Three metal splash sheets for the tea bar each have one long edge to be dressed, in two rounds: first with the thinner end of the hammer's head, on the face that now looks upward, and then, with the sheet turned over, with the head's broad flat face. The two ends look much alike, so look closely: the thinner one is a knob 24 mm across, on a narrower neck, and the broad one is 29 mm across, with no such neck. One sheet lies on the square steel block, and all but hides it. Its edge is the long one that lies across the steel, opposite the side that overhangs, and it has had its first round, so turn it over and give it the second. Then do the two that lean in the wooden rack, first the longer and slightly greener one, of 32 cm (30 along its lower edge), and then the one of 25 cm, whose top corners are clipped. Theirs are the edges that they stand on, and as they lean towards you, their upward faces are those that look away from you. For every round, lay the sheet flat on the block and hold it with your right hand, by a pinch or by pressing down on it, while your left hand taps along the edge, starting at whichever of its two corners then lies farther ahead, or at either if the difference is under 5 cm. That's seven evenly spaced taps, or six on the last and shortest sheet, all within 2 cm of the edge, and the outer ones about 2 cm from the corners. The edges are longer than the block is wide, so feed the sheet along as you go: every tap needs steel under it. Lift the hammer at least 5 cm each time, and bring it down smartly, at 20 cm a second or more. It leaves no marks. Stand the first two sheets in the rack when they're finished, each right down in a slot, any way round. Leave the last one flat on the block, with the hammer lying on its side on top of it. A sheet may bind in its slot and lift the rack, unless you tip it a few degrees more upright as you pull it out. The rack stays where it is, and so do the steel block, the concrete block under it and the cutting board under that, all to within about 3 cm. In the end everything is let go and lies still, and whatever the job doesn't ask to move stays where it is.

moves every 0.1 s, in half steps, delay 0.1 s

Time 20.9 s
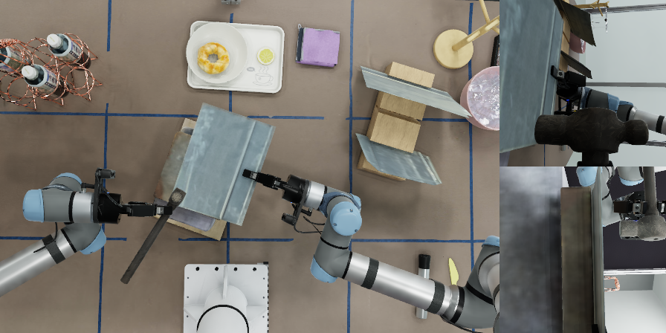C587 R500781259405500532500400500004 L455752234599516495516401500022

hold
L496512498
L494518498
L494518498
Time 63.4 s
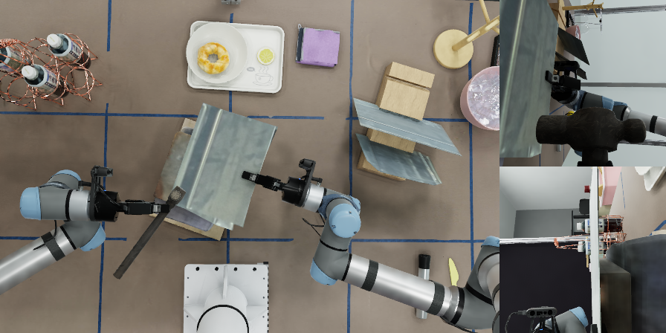C587 R499781258405500532500600500005 L454751235599513495513401500022

hold
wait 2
L500504500
L498504500
hold
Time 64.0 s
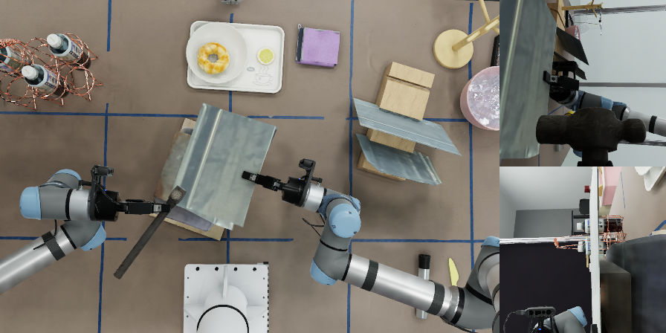C587 R499781258405500532500600500005 L454751236599513495513401500022

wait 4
L500494498
L500488498
L490468507
L481448517
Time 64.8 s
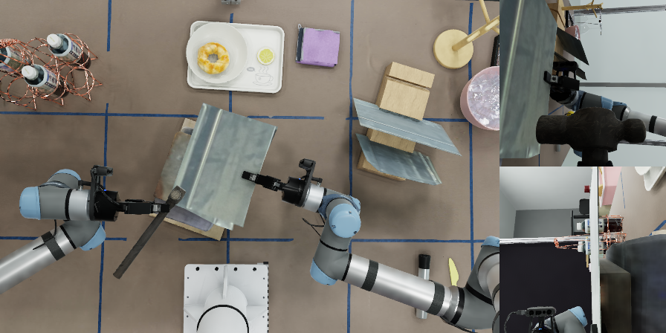C587 R499781258405500532500600500005 L454750235599513495513401500022

R504496502 L449438546
R510492503500502500495 L419434570502500502490
R529482512500510500495 L388448596502500504490
R547472519500518500495 L367462611504500506490
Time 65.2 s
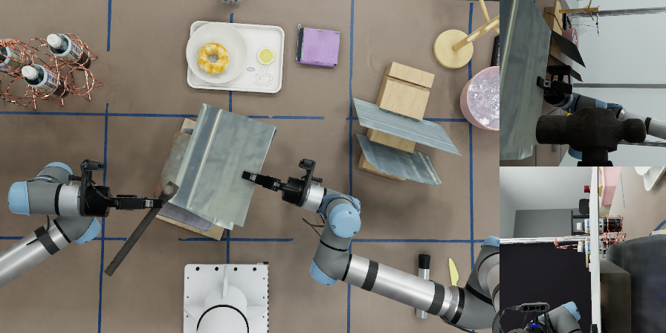C587 R500781258405500532500600500005 L447743241599513495513401500022

R576460533500532502495 L354480624502500506490
R599454541500542502495 L348488628504500506490
R622450550500550500495 L360494618502500506490
R638446557498556496495 L373496607502500506490
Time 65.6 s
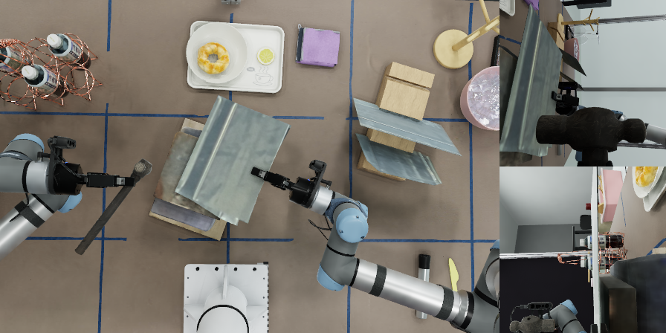C587 R509777262411500545500600500005 L430741256599515495515401498022

R650446560493560490495 L407496578
R656446562487564483495 L436498554
R661450565476566476495 L462498533
R663454567468566468495 L479498519
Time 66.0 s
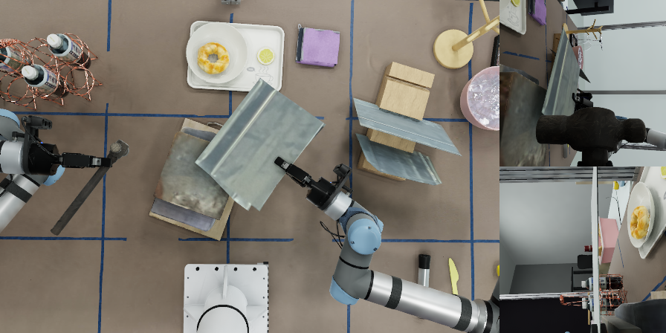C587 R527771270425506566504600495005 L419741264598517495517401498022

R665458569456566465495 L491498511
R665458571449566461495 L494498506
R667458573441566464495 L498498504
R667460571438566466495
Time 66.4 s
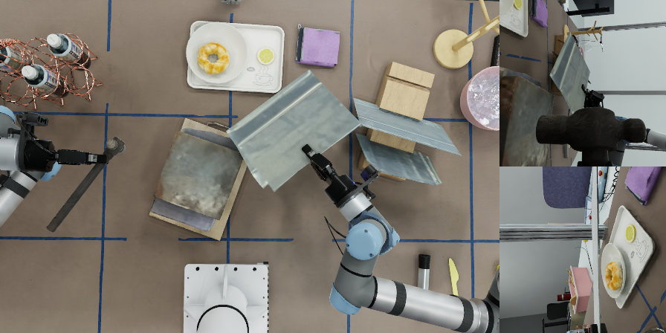C587 R546767278448531580516595474005 L418741265598517495517402498022

R667462569432568471495
R667462567430568475495
R669468565428568479495
R669470563427570483495
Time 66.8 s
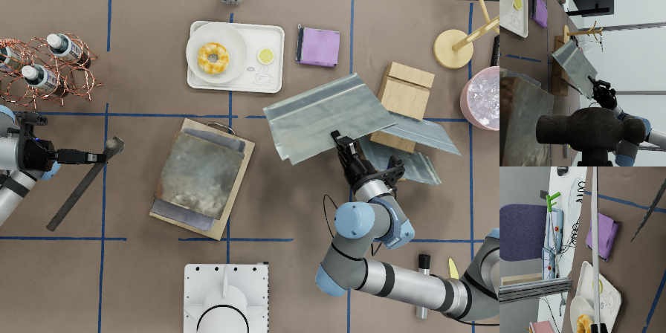C587 R566764287475558577516581444005 L418741266598517495517402498022

R666478561431570491495
R664484561436570496495
R662494561450568499495
R661502563460564503495
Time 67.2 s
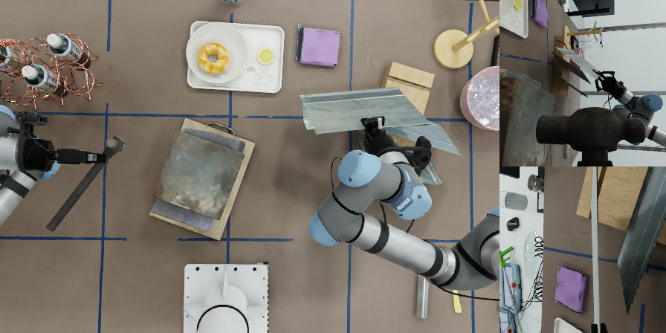C587 R586762295498579561500561421005 L418741266598518495517402498022

R659508563474556504495
R656512562484550503495
R646512554492538503495
R636514549496528502495
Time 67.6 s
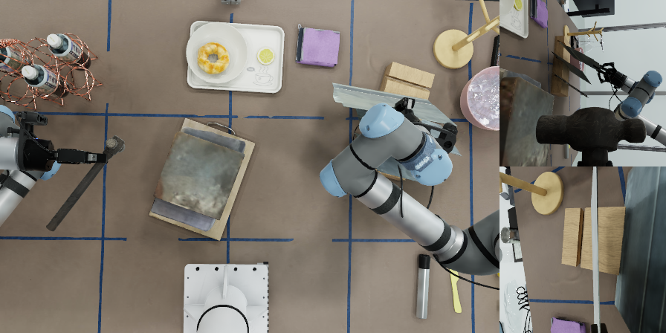C587 R602763301509585552483553417005 L418741266598518495517402498022

R613512535498518500495
R590510524500510500495
R561506516
R541504509
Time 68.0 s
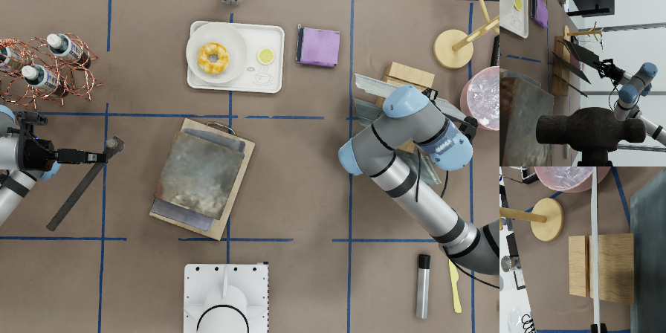C587 R616765306513586550475552418005 L418741266598518495517402498022

R524502506
R514500503
R508500501
R506500502
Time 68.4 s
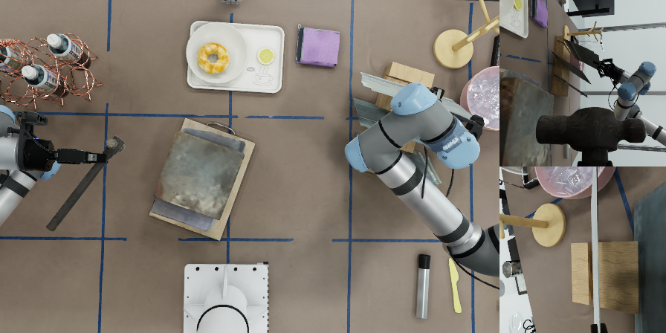C587 R619765306514586550475552418005 L418741266598518495517402498022

R504500502
hold
hold
hold
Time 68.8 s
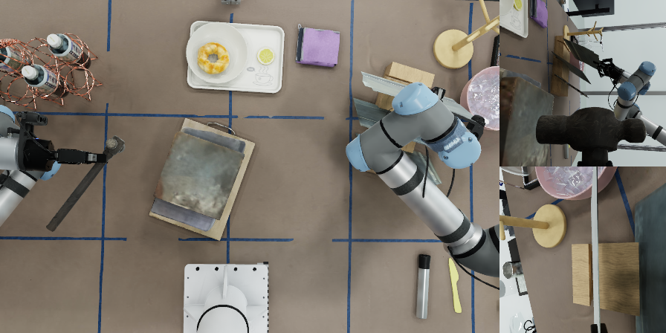C587 R620765307514585550475552418005 L418741266598517495517402498022

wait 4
R498502500
R498504502
R499520510502500500495
R501534518
R502552526
R506566534
R508570536
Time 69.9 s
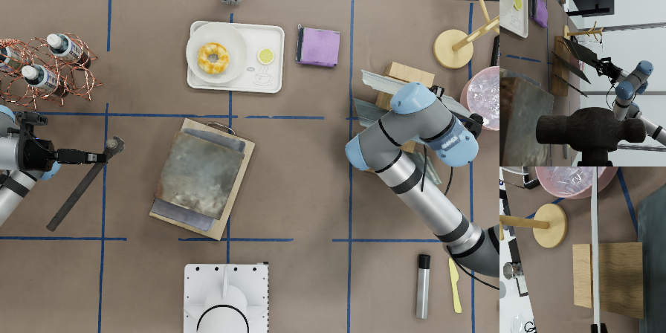C587 R620768309514585551474553419005 L418741266598517495517402498022

R508570536
R504562530
R501554522504500500495
R499544516
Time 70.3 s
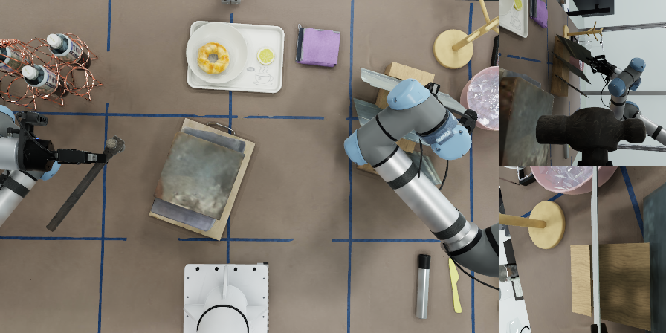C587 R622777313514585551474553419005 L418741266598517495517402498022

R497536510506500500495
R498526506
R500518502
R500512500
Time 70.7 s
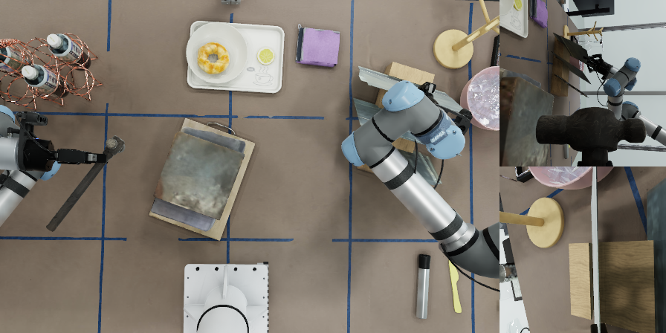C587 R622781314514584553474555420005 L418741266598517495517402498022

R500508500
R500504500
hold
hold
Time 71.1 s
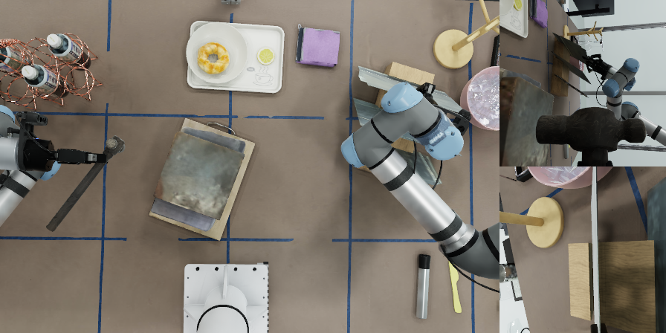C587 R622782314515583553475555421005 L418741266598517495517402498022

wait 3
R498500498500500500537
R498498498500500500537
R495484488500500500537
R495468480500500500537
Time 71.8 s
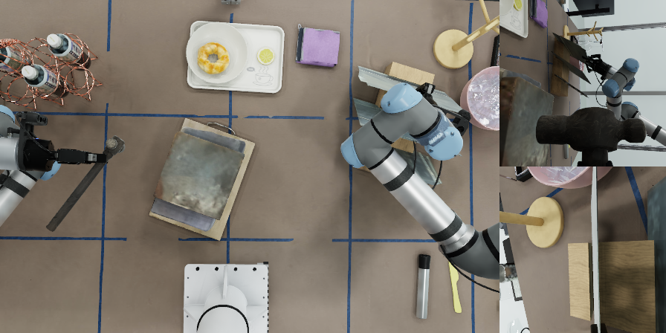C587 R622782314515583553475555421019 L418741266598517495517402498022

R489442461498500500523
R486418447498500500507
R483404425
R482396409
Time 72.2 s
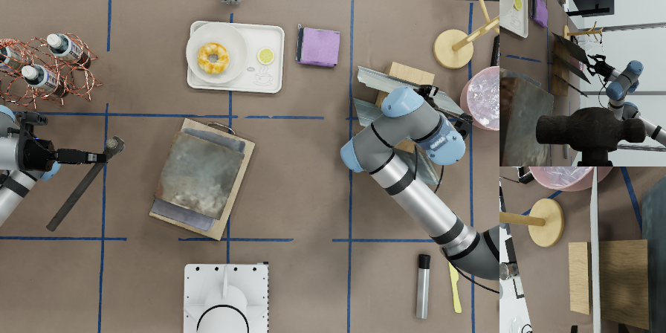C587 R620775310514584553475555420042 L418741266598517495517402498022

R478414379
R476434353
R472460323
R469476302
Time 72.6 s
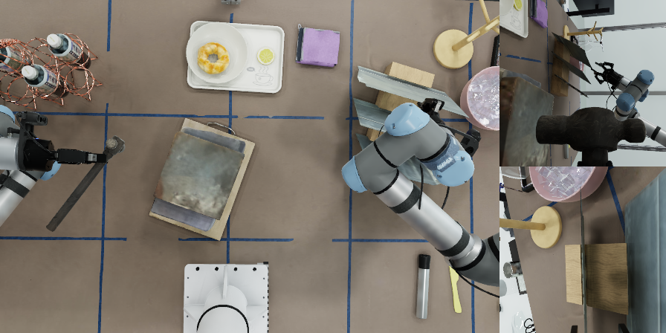C587 R617765295514584553475555420042 L418741266598517495517402498022

R468486288498502498500
R467492280
R470494288
R472496299
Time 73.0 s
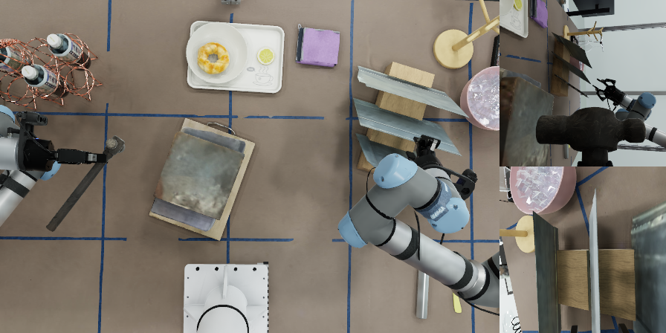C587 R613764273515584552474555420041 L418741266598517495517402498022

R482506345
R488514389
R498538448
R505558492
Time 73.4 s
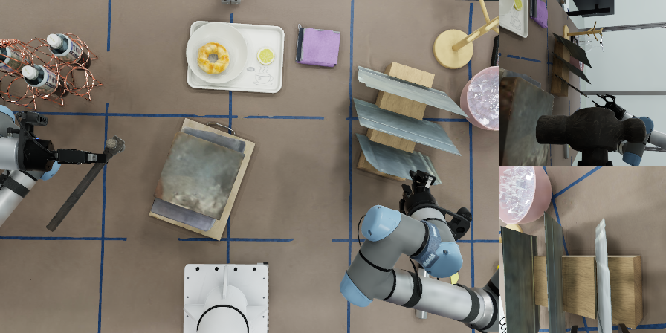C587 R611764253516584552474554420041 L418741266598517495517402498022

R512578525
R517592545
R518596553
R520594555
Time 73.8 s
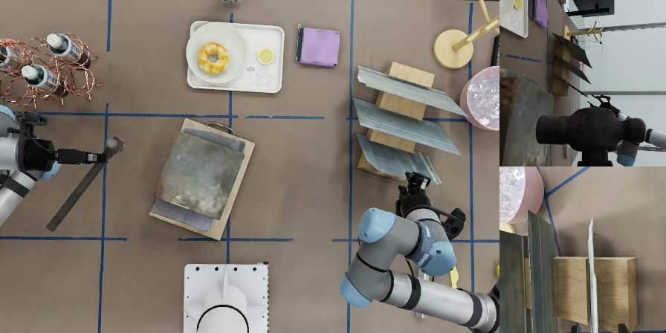C587 R611774255515584552474554420041 L418741266598517495517402498022

R517576545
R514558535
R510538523
R507522514
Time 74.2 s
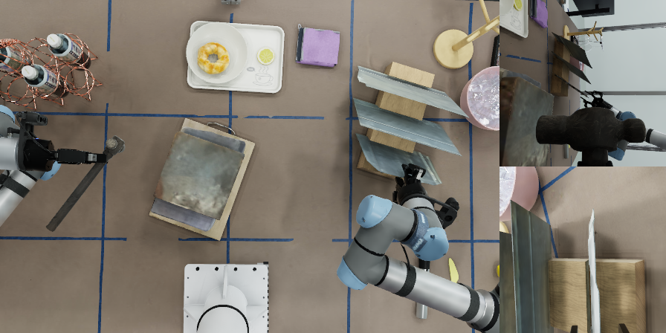C587 R613782259516584552474554420041 L418741266598517495517402498022

R505512508
R502506504
hold
hold
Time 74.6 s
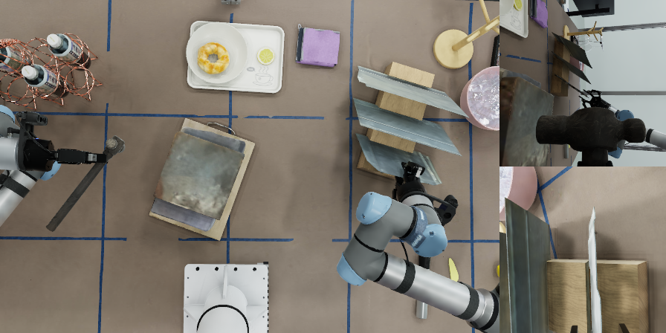C587 R614784261516584552474554420041 L418741266598517495517402498022

hold
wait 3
R500500500500502500460
R500500500500502500460
R500500500500502500460
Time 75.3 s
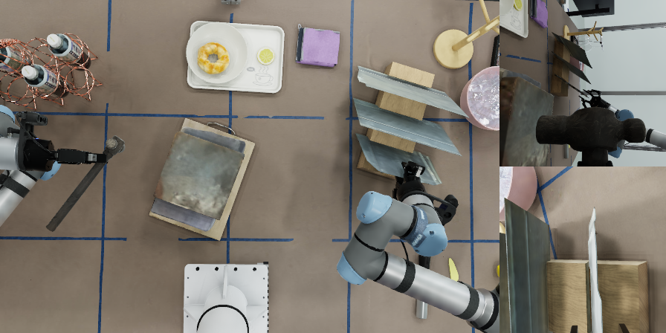C587 R614785261516584552474554420041 L418741266598517495517402498022

R500498500
R500498500498500500475
R500498500498500500490
R500498502496500502495
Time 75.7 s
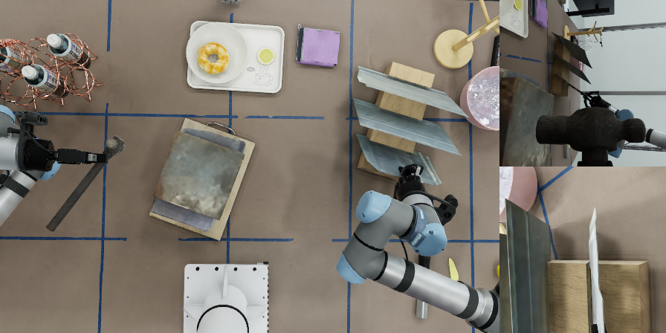C587 R614784261516584552473554420004 L418741266598517495517402498022

R502494504494500502495
R502492506492500503495
R503488508490500503495
R500476500492500503495
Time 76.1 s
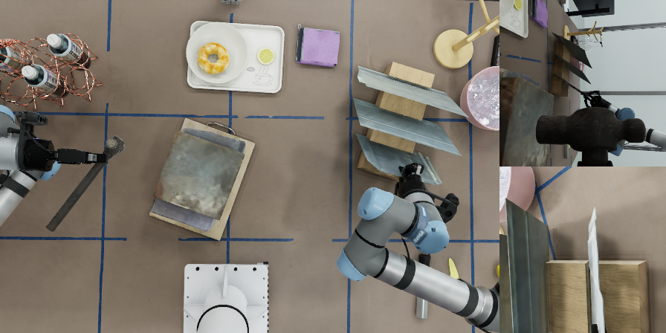C587 R614784261515586549473552419005 L418741266598517495517402498022

R497466490
R494446476
R490430467
R487420459
